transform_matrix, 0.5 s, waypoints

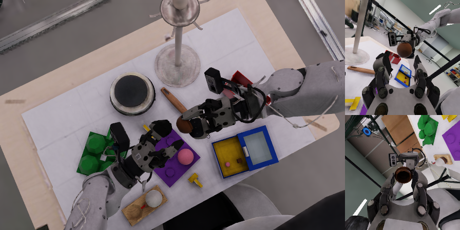R 324 -72 217, 22 96 -20, -56 -4 -83, 47. L 319 -30 203, 21 -96 20, -83 -6 56, 59. Camera 230 20 1024, 16 -8 -98, -46 -89 0
right matrix: 0.800 -0.558 0.222 0.324 -0.293 -0.040 0.955 -0.072 -0.524 -0.829 -0.196 0.217; gripper: 0.047
left matrix: 0.523 -0.827 0.205 0.319 0.284 -0.058 -0.957 -0.030 0.803 0.559 0.205 0.203; gripper: 0.059

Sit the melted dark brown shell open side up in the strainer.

right matrix: 0.852 -0.482 0.203 0.322 -0.446 -0.465 0.765 -0.090 -0.274 -0.742 -0.612 0.166; gripper: 0.042
left matrix: 0.554 -0.804 0.217 0.294 -0.195 -0.379 -0.904 0.032 0.810 0.458 -0.367 0.166; gripper: 0.060
